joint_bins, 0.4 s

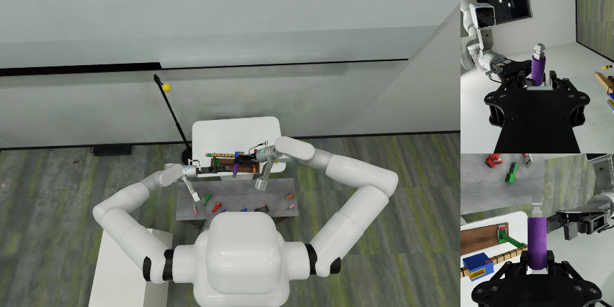R joints 105 46 -116 -105 -11 -27 24, 401 -17 366, 9 67 -73, 2 74 68, 22. L joints -63 51 102 -82 61 -31 55, 376 39 353, 3 -100 4, 18 -3 -98, 36. Camera 37 14 1368, 38 0 -93, -4 -100 -2

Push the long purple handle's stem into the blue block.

128 128 128 128 128 128 128 0 129 124 128 133 135 131 136 128
